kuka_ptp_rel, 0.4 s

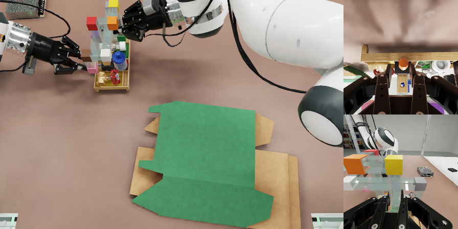R joints 46 58 -9 -66 99 131 -118, 596 153 163, 1 93 -36, 100 0 1, 24. L joints -1 34 -8 -118 -75 127 -34, 536 265 59, -2 -82 -57, 100 -2 0, 32. Camera 20 -6 834, 40 -1 -92, -1 -100 1

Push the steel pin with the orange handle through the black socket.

R: PTP_REL {A1 -0.10, A2 0.39, A3 0.11, A4 0.22, A5 0.14, A6 0.01, A7 -0.25}
R: GRIP(0.0)
L: GRIP(32.2)
